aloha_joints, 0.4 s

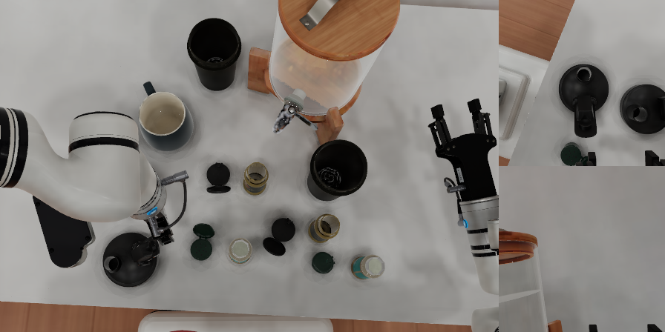R joints 11 116 -20 -7 106 87 -145, 411 -336 157, 97 19 11, 21 -96 -17, 59. L joints -92 -75 176 101 84 50 -14, 263 116 132, 1 1 -100, 94 33 1, 59. Camera 154 3 865, 24 -3 -97, -1 -100 3
[-1.605, -1.313, 3.070, 1.770, 1.473, 0.864, -0.253, 1.00, 0.193, 2.028, -0.344, -0.121, 1.853, 1.520, -2.523, 1.00]

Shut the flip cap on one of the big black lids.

[-1.445, -1.415, 3.052, 1.719, 1.662, 0.877, -0.298, 1.00, 0.193, 2.028, -0.344, -0.121, 1.853, 1.520, -2.523, 1.00]
